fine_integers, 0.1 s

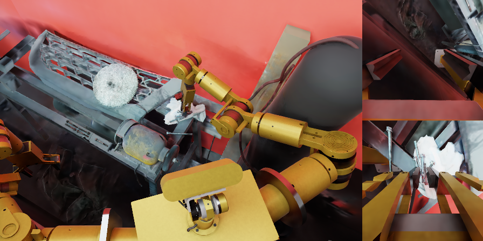R 556 -133 59, 2 9 -100, 100 -6 2, 16. L 351 489 189, 2 0 -100, 0 -100 0, 91. Camera -170 87 1255, 49 -14 -86, -27 -96 0
55617,-13337,5887,-22434,-21206,-1283,1589,35145,48904,18907,31413,-39,321,9100

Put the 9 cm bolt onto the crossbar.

55766,-13598,5177,-22470,-21219,-1309,1609,35144,48907,18907,31413,-39,321,9100
